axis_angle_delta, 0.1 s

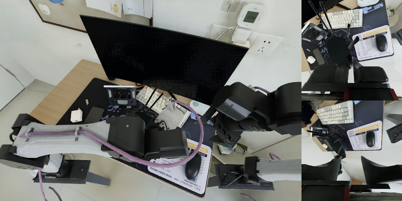R 101 -174 264, 36 21 -91, -61 -69 -40, 70. L 91 -9 214, 59 -27 -76, -57 -81 -16, 10. Camera -84 -5 719, 54 3 -84, 3 -100 -1

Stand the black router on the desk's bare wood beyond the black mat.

right rotation: 0.97 -0.21 -0.14 0.1; gripper: 7.0
left position: 0.3 3.2 5.3; rotation: -0.87 -0.46 -0.18 4.3; gripper: 0.0
